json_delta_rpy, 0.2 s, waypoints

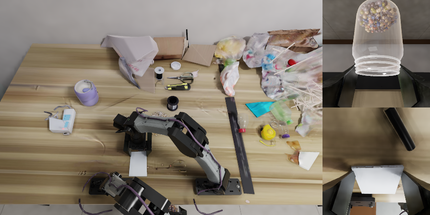R 153 130 12, -4 0 -100, 0 -100 0, 77. L -87 -29 -54, 34 1 -94, 0 100 1, 66. Camera -165 36 926, 54 -2 -84, 0 -100 2

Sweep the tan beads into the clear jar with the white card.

{"right": {"position": {"x": 5.4, "y": -44.5, "z": 1.1}, "rotation": {"roll": -0.7, "pitch": -1.0, "yaw": 0.4}, "grip": 0.69}, "left": {"grip": 0.58}}
